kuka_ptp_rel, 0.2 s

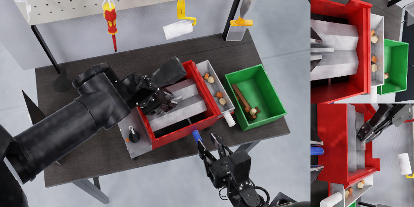R joints 27 -28 29 -103 -18 -6 -24, 341 -156 104, 92 14 -35, 14 -99 -1, 35. L joints -60 15 -90 -71 41 34 -26, 475 -81 134, 9 -57 -82, -99 -15 0, 19. Camera 142 44 953, 38 -10 -92, -25 -97 0

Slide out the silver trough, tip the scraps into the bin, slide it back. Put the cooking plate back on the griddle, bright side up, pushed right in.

R: PTP_REL {A1 -0.01, A2 0.25, A3 -1.56, A4 8.42, A5 1.86, A6 -13.88, A7 3.32}
R: GRIP(36.3)
L: PTP_REL {A1 -0.17, A2 0.40, A3 0.07, A4 -0.52, A5 0.09, A6 0.10, A7 0.02}
L: GRIP(23.8)
